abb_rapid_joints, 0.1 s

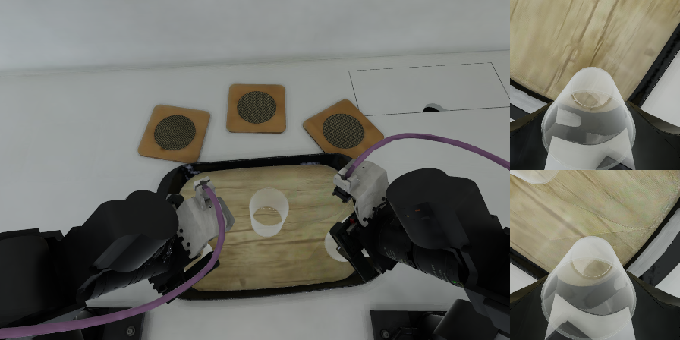R joints 44 51 36 -41 0 0, 155 -163 111, 41 39 -82, 69 -73 0, 67. L joints -57 57 38 -37 -1 0, 128 114 110, 31 -47 -83, -84 -55 0, 67. Camera 72 1 576, 40 1 -92, 1 -100 -1
T_ROB_R: MoveAbsJ [43.5,50.8,35.9,-40.6,0.2,0.3], vmax, fine, tool0;
T_ROB_R: g_MoveTo 66.9;
T_ROB_L: MoveAbsJ [-57.4,56.9,38.3,-37.3,-0.5,-0.1], vmax, fine, tool0;
T_ROB_L: g_MoveTo 66.7;

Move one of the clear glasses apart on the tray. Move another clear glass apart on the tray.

T_ROB_R: MoveAbsJ [43.5,50.9,33.6,-38.1,0.1,0.3], vmax, fine, tool0;
T_ROB_R: g_MoveTo 54.6;
T_ROB_L: MoveAbsJ [-57.6,57.3,36.2,-34.8,-0.9,-0.4], vmax, fine, tool0;
T_ROB_L: g_MoveTo 56.6;
